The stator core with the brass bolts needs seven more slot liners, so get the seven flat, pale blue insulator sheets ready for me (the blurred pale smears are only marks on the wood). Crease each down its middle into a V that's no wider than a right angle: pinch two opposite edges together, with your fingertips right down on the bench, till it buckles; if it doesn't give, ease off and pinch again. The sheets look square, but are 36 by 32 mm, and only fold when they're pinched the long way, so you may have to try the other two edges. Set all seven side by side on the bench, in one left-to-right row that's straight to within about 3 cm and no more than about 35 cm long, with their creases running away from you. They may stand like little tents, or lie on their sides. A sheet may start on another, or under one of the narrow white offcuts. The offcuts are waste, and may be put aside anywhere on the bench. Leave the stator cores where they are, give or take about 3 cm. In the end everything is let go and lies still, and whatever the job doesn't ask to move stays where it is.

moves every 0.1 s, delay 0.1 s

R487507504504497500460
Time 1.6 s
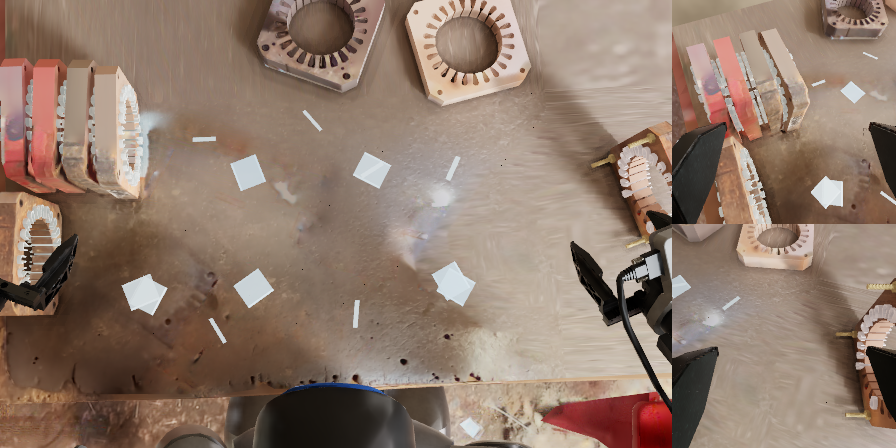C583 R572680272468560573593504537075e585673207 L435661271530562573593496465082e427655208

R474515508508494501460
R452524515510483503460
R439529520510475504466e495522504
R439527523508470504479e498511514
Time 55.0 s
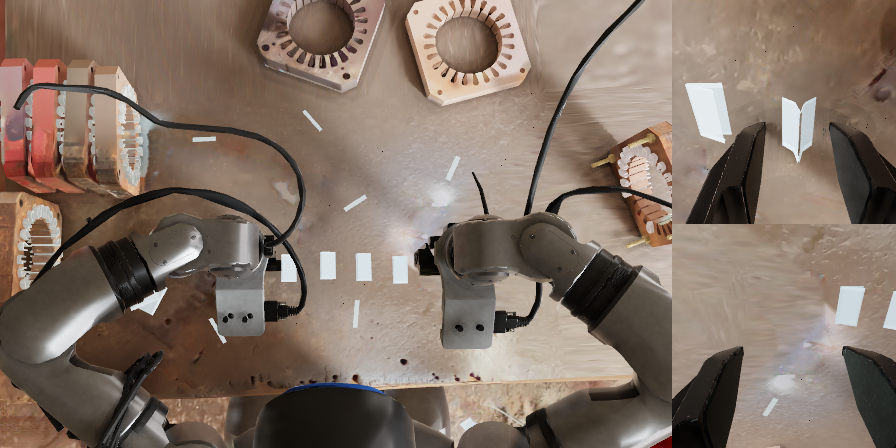C583 R536701267502600500400502499055e572645242 L478716266498600499400498499036e439657248

hold
hold
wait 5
L500487500
L500473500
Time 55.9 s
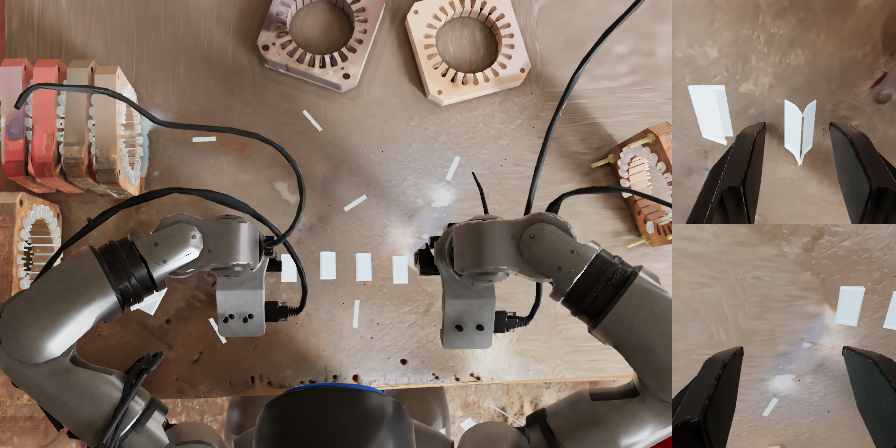C583 R536701267502600500400502499055e572645242 L478714266498600499400498498036e438656246

L492471498501492500514
L485478495501483500514
L474489490500471500508
L468495487500464500500
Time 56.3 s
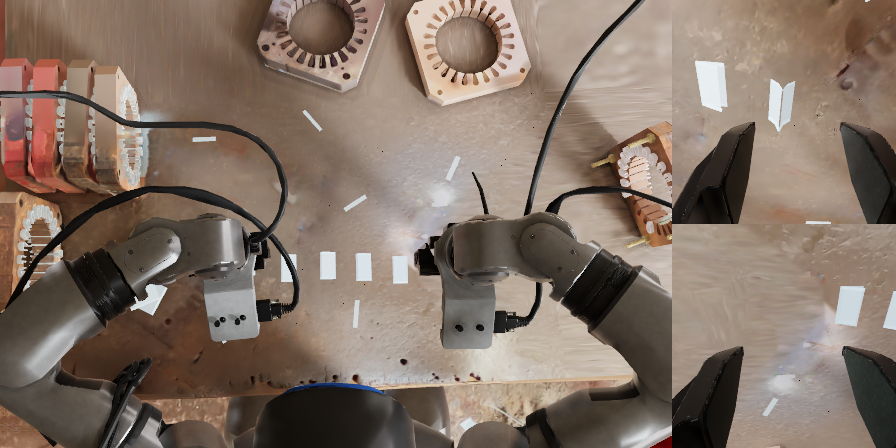C583 R536701267502600500400502499055e572645242 L473707265499600500402499480049e435654240

L463500486499459500500
L462501486499459500500
L462501486499458500500
L462500486500458501500
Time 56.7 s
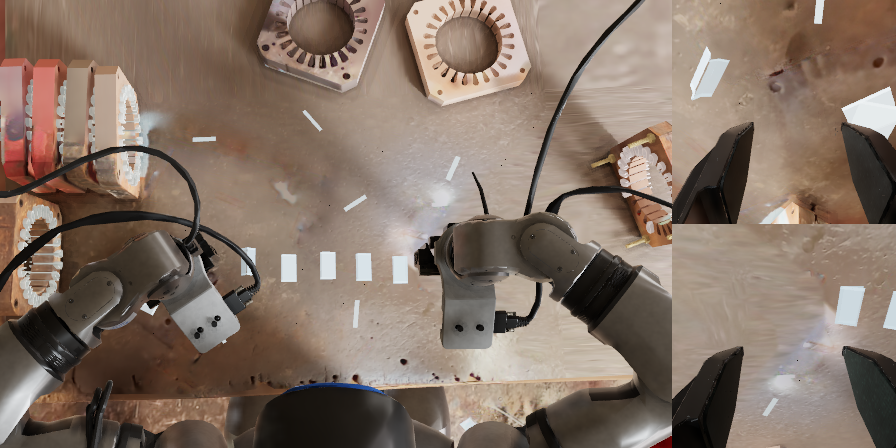C583 R536701267502600500400502499055e572645242 L459706260500600499426499433050e428656227

L469509488500465501500
L474518491500472501500
L485515495499485502500
L493507499500494502500
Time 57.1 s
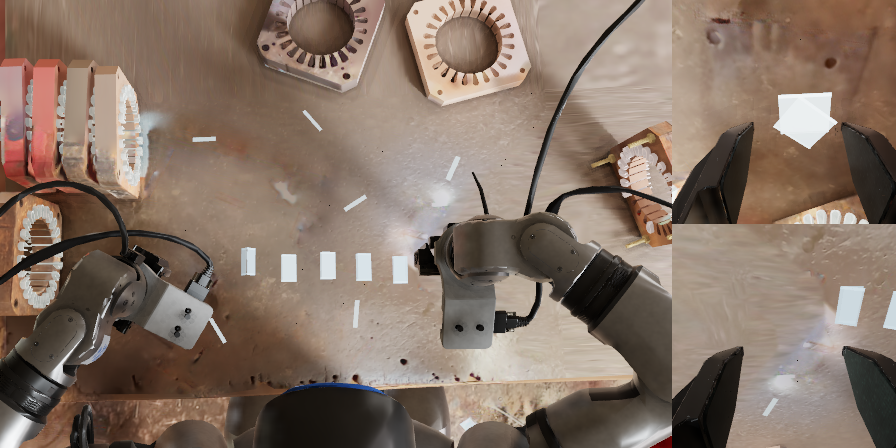C583 R536701267502600500400502499055e572645242 L449710256500600497456497410050e426658217

L498502501
hold
hold
hold
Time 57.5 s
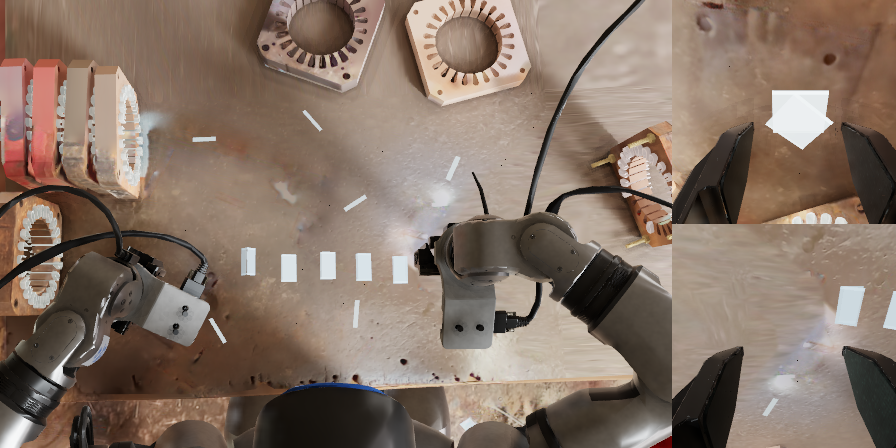C583 R536701267502600500400502499055e572645242 L449710256500600497456497410050e426659217

hold
hold
hold
hold
